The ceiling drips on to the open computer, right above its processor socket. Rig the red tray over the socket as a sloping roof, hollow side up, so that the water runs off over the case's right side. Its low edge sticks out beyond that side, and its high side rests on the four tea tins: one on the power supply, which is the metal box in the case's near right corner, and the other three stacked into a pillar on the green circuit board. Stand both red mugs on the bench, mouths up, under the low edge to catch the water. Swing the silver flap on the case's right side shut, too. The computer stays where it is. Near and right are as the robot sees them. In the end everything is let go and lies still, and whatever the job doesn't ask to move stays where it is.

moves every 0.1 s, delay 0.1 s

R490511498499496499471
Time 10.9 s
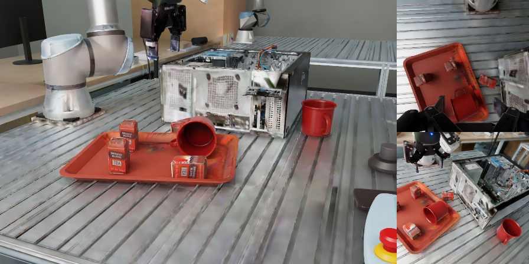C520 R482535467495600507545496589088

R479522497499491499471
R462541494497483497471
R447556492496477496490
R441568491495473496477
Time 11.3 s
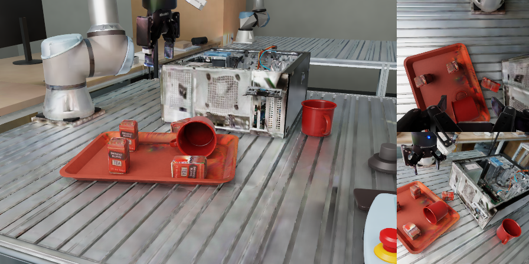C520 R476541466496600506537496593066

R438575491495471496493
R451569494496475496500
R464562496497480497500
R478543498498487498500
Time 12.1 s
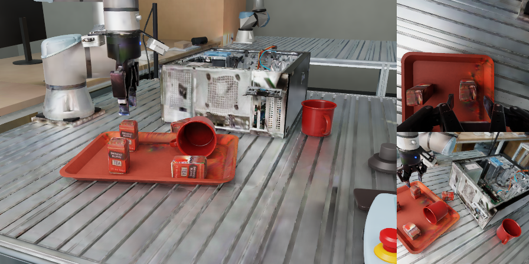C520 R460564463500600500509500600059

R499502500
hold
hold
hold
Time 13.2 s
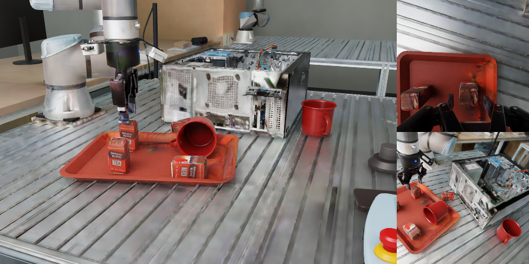C520 R460571463500600500509500600059

R499522501
R500513501
R500506501
R500503500
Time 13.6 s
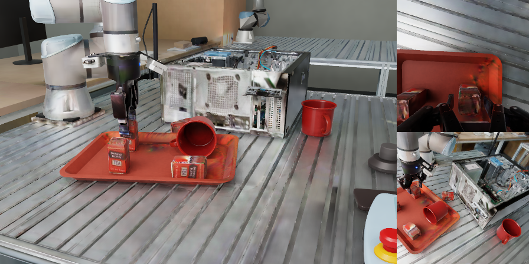C520 R460576463500600500509500600059

hold
hold
hold
hold
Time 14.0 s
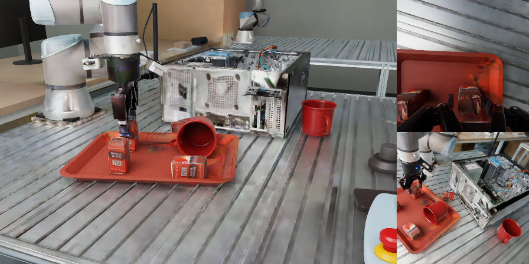C520 R460576463500600500509500600059

hold
R500499500500500500460
R500499500500500500460
R500499500500500500460
hold
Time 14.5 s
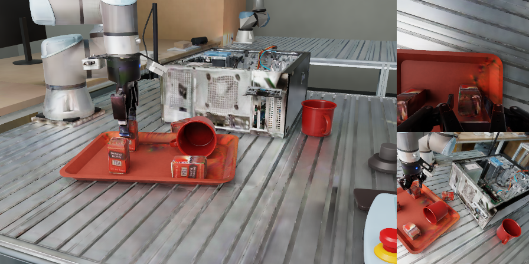C520 R460576463500600500509500600045

R500499500500500500460
R500499500500500500463
R501485500500500500463
R501470500500500500463
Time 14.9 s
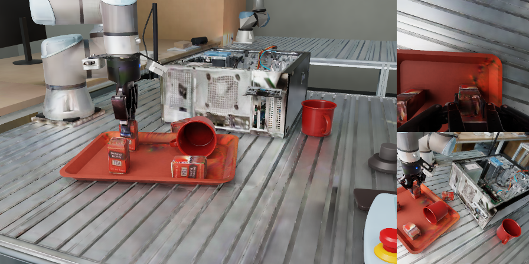C520 R460576463500600500509500600038

R511448506500502500490
R521430513500504500490
R536420523500505500490
R547415531500506500490
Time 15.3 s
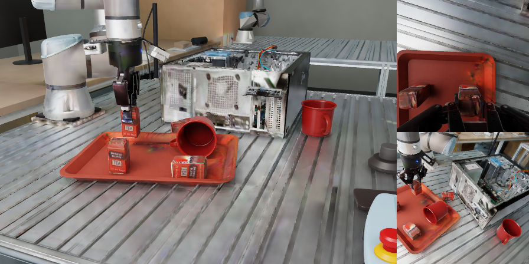C520 R463563465500600500510500599038

R559418539500507500490
R567422545500507500490
R575431550500507500490
R580439554500507500490
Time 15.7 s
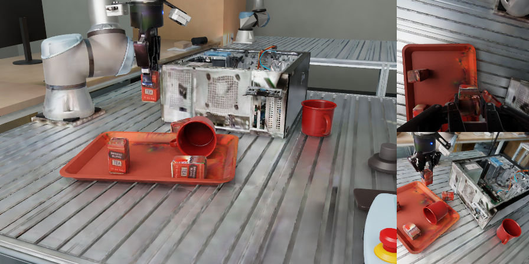C520 R477544474500600500516500599038

R585449557500507500490
R588456559500507500490
R591464561500507500490
R593470562500507500490
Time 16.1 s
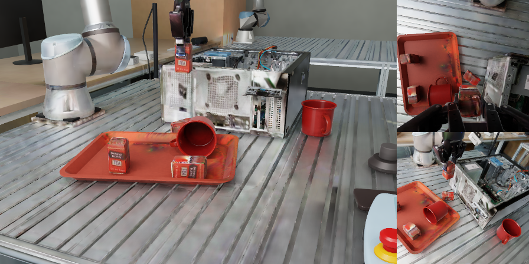C520 R500530489500600500522500598038

R595483563500507500490
R596494563500508500490
R590518560500508500490
R584539556500508500490
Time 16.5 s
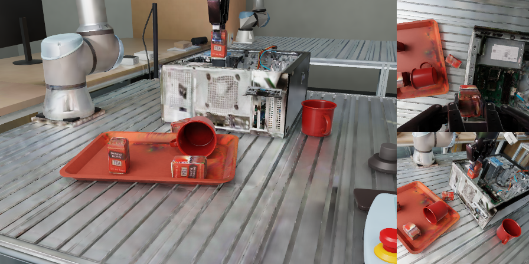C520 R523528504500600500528500596038

R570565546500507500490
R557584538500507500490
R540595527500507500490
R526602519500507501490
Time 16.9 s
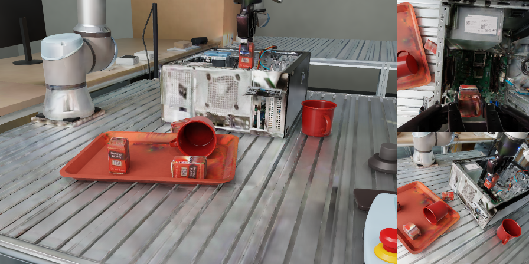C520 R537542513501600500533500594038

R515591512500505501490
R507578507500504501490
R503555504
R500535502
